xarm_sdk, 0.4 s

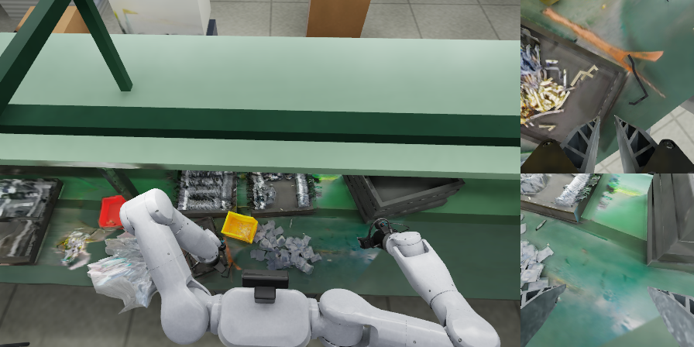R 346 -396 191, 50 22 -84, 39 -92 -2, 82. L 233 220 66, 0 1 -100, -64 -76 -1, 15. Camera -103 -2 1382, 52 3 -86, 4 -100 -1
right.set_servo_cartesian([346.3, -396.5, 191.4, -178.8, -33.0, 22.1])
right.set_gripper_position(845)
left.set_servo_cartesian([233.3, 220.5, 65.6, -179.3, 0.3, -40.1])
left.set_gripper_position(156)

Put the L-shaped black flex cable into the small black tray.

left.set_servo_cartesian([227.6, 188.2, 53.3, -179.7, -0.1, -24.3])
left.set_gripper_position(165)
